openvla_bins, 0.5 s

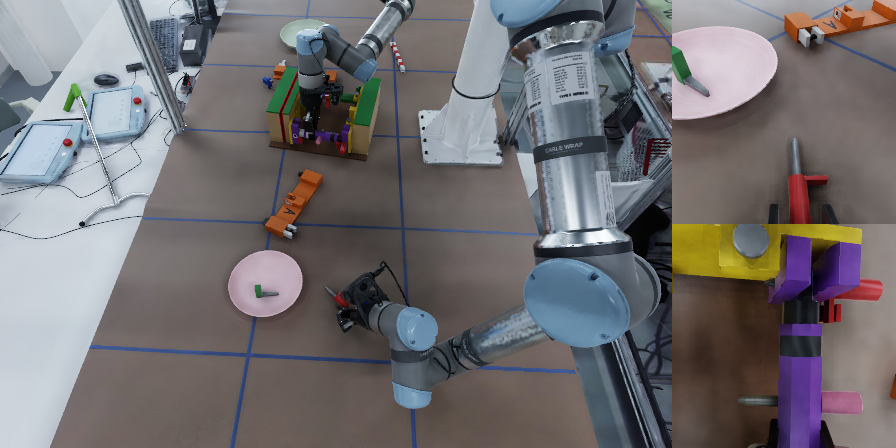R -77 -303 1395, 1 74 68, -22 66 -72, 31. L 28 211 1078, -43 2 90, 75 -55 37, 36. Camera 1026, 0 -58 -82

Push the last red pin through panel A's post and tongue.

128 128 128 128 128 128 0 126 128 131 128 128 128 105
